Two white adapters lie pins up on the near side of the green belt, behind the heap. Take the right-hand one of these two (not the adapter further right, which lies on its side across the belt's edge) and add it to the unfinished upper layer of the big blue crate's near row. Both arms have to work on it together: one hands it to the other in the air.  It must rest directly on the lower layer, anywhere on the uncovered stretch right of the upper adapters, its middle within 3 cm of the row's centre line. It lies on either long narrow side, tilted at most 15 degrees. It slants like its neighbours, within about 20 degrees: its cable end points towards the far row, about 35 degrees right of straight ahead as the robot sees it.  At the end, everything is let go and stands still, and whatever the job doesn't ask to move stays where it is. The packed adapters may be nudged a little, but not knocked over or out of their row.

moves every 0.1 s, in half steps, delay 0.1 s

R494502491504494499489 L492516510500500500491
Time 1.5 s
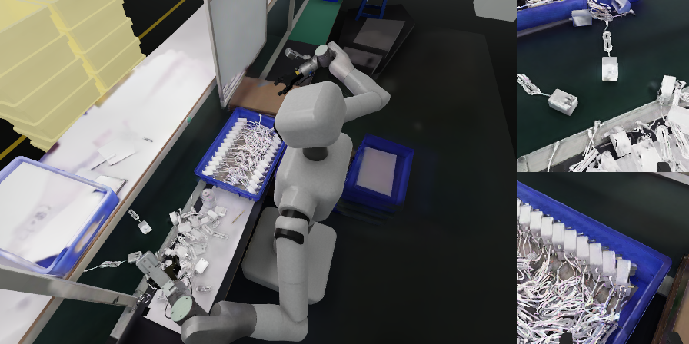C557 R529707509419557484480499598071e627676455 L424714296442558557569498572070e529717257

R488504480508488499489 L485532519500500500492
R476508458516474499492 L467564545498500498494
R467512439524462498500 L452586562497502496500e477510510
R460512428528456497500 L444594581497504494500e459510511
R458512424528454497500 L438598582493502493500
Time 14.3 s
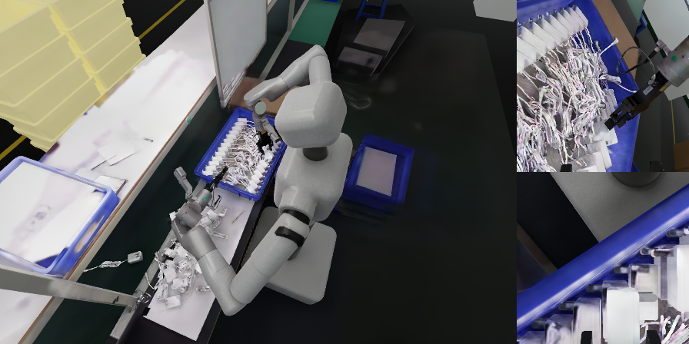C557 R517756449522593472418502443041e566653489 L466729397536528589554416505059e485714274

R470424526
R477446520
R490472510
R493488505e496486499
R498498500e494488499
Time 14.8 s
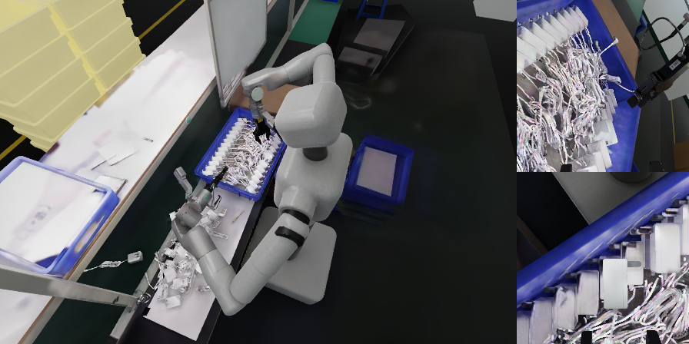C557 R513743454520594472417501444041e571651488 L466729397536528589554416505059e485714274

R496496503
R496496501
hold
hold
hold
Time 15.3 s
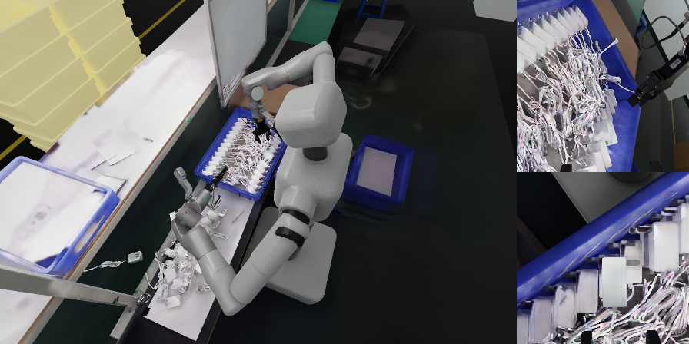C557 R512743454520594472417500444041e570650488 L466729397536528589554416505059e485714274

hold
hold
hold
hold
hold
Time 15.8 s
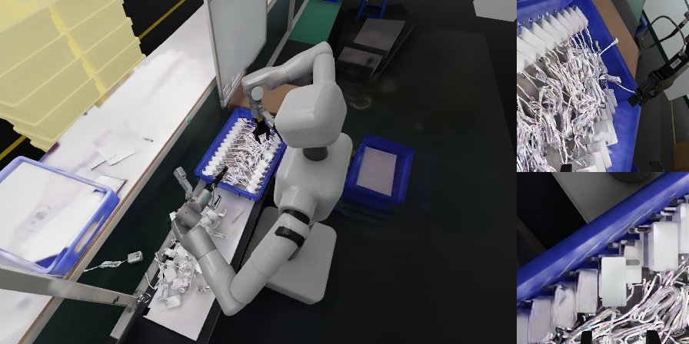C557 R512743454520594472417500444041e570650488 L466729397536528589554416505059e485714274

hold
hold
hold
hold
hold
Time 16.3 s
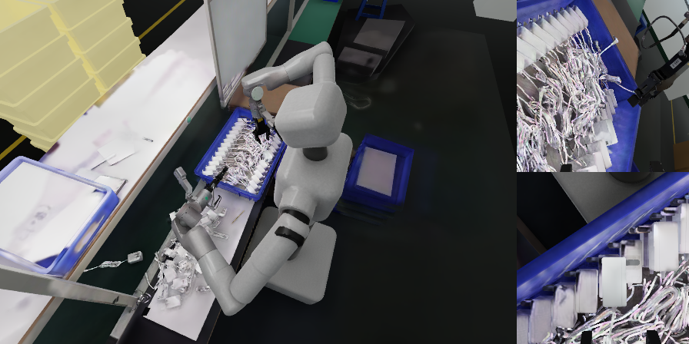C557 R512743454520594472417500444041e570650488 L466729397536528589554416505059e485714274

done
